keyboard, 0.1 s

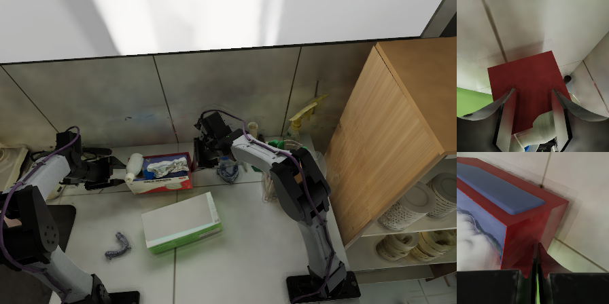R -133 813 472, -67 71 18, 73 61 32, 0. L -361 811 447, 32 89 32, -11 -31 95, 43. Camera 893, -1 83 55, 100 2 0

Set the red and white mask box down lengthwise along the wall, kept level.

R> a2 f5 w7 i3 L> a4 f3 w7 j1
